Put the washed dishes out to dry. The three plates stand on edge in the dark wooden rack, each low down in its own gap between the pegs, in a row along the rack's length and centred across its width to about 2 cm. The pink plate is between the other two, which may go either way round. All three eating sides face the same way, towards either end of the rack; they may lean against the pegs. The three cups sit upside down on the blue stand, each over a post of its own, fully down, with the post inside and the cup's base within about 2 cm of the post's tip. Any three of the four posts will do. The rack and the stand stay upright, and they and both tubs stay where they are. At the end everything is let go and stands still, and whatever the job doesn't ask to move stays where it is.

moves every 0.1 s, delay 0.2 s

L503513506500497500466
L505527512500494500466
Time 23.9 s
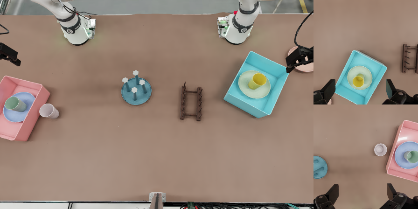C570 R363643340504600506400505496086e361587455 L616638330505600496400506508086e624588450

L508537517500491500467
L510542523500488499482
L511542528500487499500
L511541530499486499500
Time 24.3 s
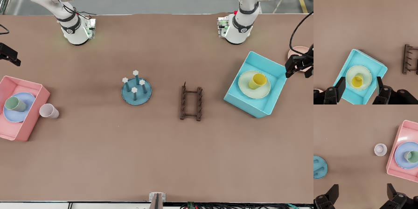C570 R363643340504600506400505496086e361587455 L617645331506600498400506503054e624588451

L512540531499485499500
L512540531499484499500
L512540530499483499500
L512540529498483498500
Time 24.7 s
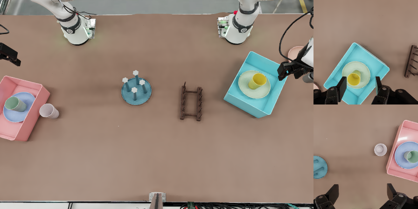C570 R363643340504600506400505496086e361587455 L619659337506600500401506490052e624587456

L512541528498482498500
L512540528498482498500
L512540529499482498500
L512539528499482498500
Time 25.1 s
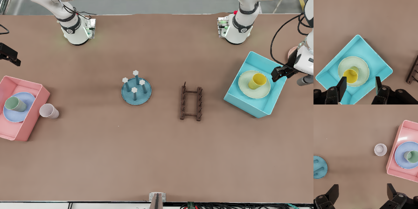C570 R363643340504600506400505496086e361587455 L622672343507600503404507473052e624587460

L512538528499482498500
L512538527499482498500
L512538527498482498500
L512538527498483497500
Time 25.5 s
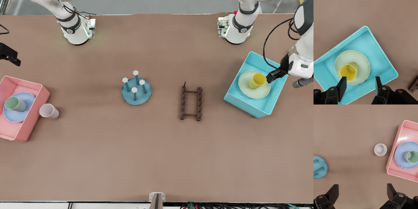C570 R363643340504600506400505496086e361587455 L625686350507600506410509456052e624587462

L511538527498483497500
L511538527499484497500
L512537526499484497500
L512538524499485497500
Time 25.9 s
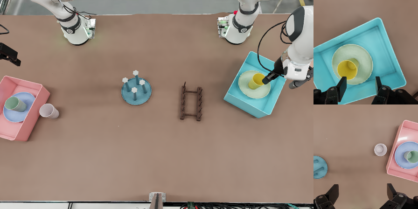C570 R363643340504600506400505496086e361587455 L627699356507599508419510442052e624587462

L511538522499486497500
L510536519499488497500
L508529514499491497500
L507526509499494497500
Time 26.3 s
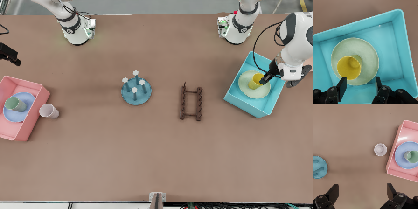C570 R363643340504600506400505496086e361587455 L630711363506599509429511430052e624587462

L506522505499496497500
L506520503499497497500
L506518502499497497500
L506515501499498497500
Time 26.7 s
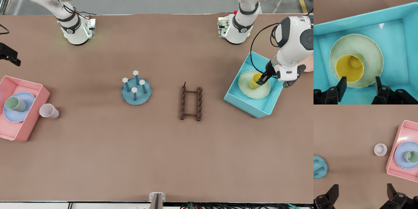C570 R363643340504600506400505496086e361587455 L631719366506599510434511426052e625587460

L505513501499498497500
L505511501499499497500
L505511501499499497500
L505511501
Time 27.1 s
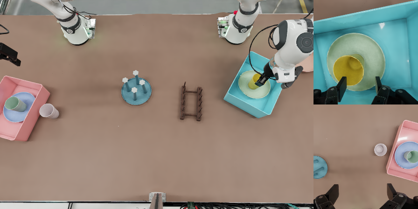C570 R363643340504600506400505496086e361587455 L631723367506599510436511424052e625587457

L505509501
L505506501
L505504500
L505502500
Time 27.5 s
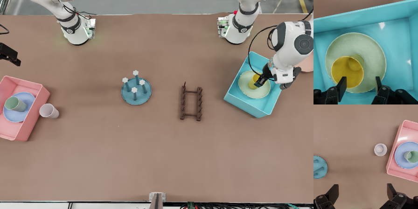C570 R363643340504600506400505496086e361587455 L631726367506599510436511424052e625587456

L504501500
L504501500
L503501500
L502500500
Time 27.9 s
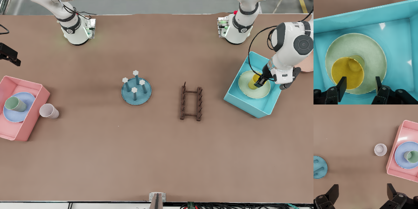C570 R363643340504600506400505496086e361587455 L632726367506599510436512424052e625587455

hold
hold
hold
hold
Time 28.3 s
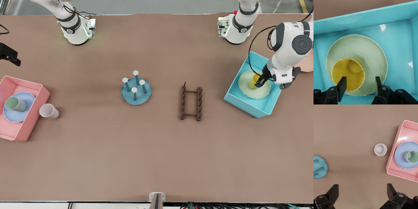C570 R363643340504600506400505496086e361587455 L632726367508599509437512424052e625587455

L500515500
L500530500500499501500
L500533500
L500534501
L501530500
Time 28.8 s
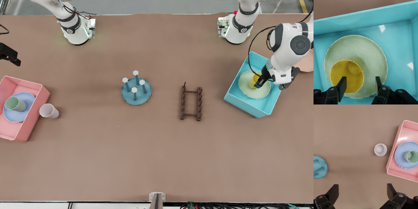C570 R363643340504600506400505496086e361587455 L632730367508599508437511423052e625588453

L502523500
L502519500
L502512500501500500460
L502506500501500500460
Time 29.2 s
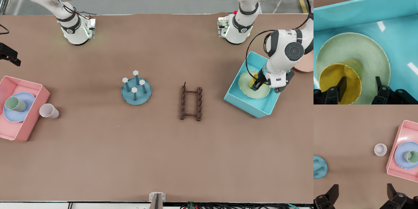C570 R363643340504600506400505496086e361587455 L632738368507599509437511423052e627589446

L502503499501500500460
L502501498500500500464
L502501498500500500478
L502501498500500500490
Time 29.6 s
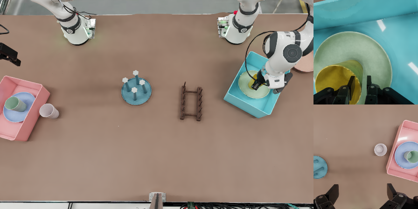C570 R363643340504600506400505496086e361587455 L632740368507599509437512423016e627590444

L502501498500500500493
L502501498500500500494
L502501498500500500494
L502501498
L502501498
L502501498
L502501498
R511504501502500497500 L502486498
R523508502503500495500 L502471498
R532511502504500493500 L501458498
R538512503506500491500 L500447500501499501494
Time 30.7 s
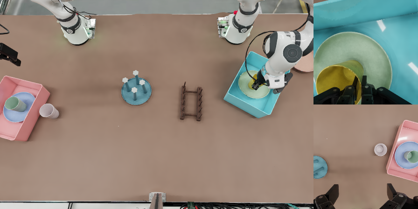C570 R364643340505600506400505496086e361587455 L633740368507599509437512423007e627589445

R541512503507501489500 L498440502502498503494
R541511503507502489500 L495438504502498505494
R542511503508502488500 L486440504503496509494
R542510503508502487500 L477444504505494513494
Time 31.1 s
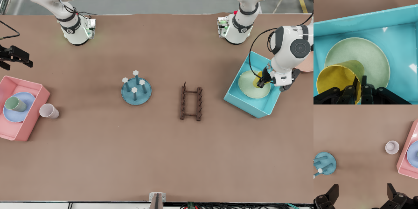C570 R374647341513599511401513495086e362588452 L635728366509599510439513422006e626588453

R541509503508502487500 L472449503505493515494
R541508502509502487500 L462457500506492517494
R541508502509501487500 L453463498506492518494
R541507501509501486500 L446468498507492519494
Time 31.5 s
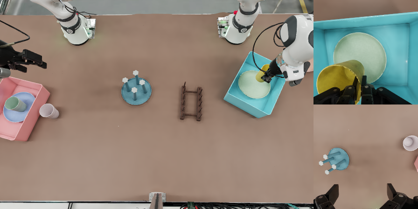C570 R385652342524595518403525496086e363588449 L632714367501599513444512418006e625587461

R541507501509501486500 L442472497507491520494
R541506500510501486500 L440475496507490520494
R541506500510501485500 L439478495508488521494
R542506500510501485500 L438481494509488521494
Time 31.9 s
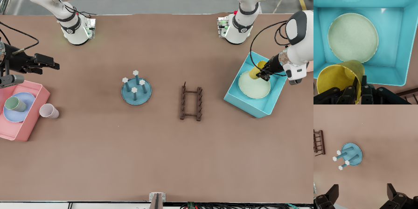C570 R397656343536589526407538499086e363589444 L620706367486597518450509414006e624587462

R541506499510501485500 L438483493509487522494
R541505500510500484500 L438484491510487522494
R541505500510500484500 L437484491510487523494
R541505500510499484500 L437483491510487523494
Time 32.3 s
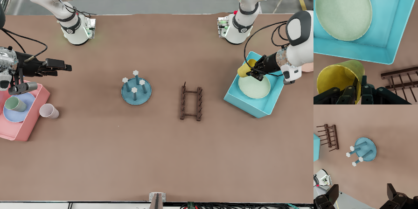C570 R408659344549580534414551505086e364591439 L605702366468592521461507408006e624587460

R540506500509499483500 L437483490509487524494
R540506500509499483500 L438481490509486524494
R540506500509499483500 L438480490509486524494
R539506500509499482500 L439480491509486524494
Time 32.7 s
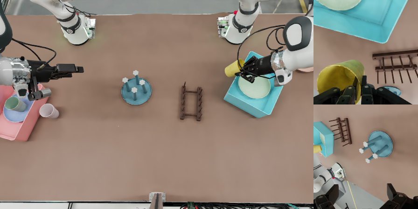C570 R420663345560569541422562511086e365593433 L590700365448583522473509404006e625587455

R539506501509499482500 L439479491509486524494
R539506501509499482500 L439480492509486524494
R539506501509499483500 L439481493509486523494
R539506502509499483500 L440481494509486523494
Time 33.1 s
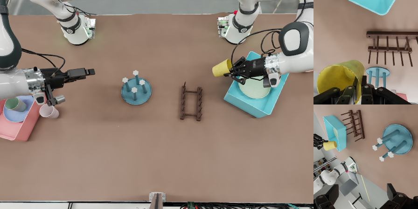C570 R431666346570554547433572518086e366597427 L575697362430569519486513402006e625588452

R539505502508499483500 L440481494508486523494
R539505501508499482500 L440480494508486523494
R539505501508499483500 L441480493507486522494
R538505500508499483500 L443481492507485522494
